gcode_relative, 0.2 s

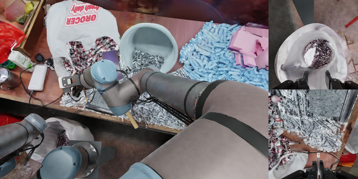R 324 298 117, 13 66 -74, -98 19 0, 8. L 67 541 -43, -1 0 -100, -90 44 0, 36. Camera 73 -9 753, 35 4 -94, 4 -100 -3

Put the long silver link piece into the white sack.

T1 G91 G1 X0.0 Y0.0 Z0.0 A0.0 B0.0 C0.0 S0.3
T2 G91 G1 X16.0 Y-6.5 Z46.4 A-0.9 B0.4 C0.6 S35.8
